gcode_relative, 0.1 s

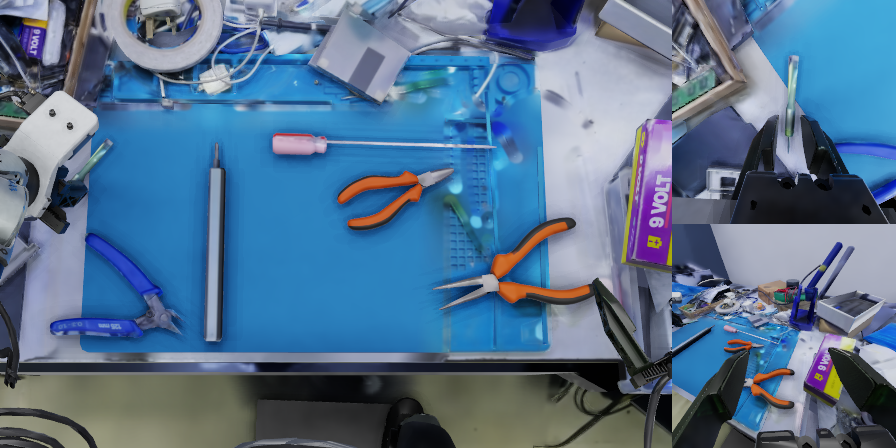R 245 -262 173, 86 44 -25, 44 -90 -3, 82. L 332 265 10, 23 -17 -96, -57 -82 1, 23. Camera 141 5 847, 19 -1 -98, 4 -100 2

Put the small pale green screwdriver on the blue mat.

T2 G91 G1 X0.0 Y0.0 Z0.0 A0.0 B0.0 C0.0 S0.0
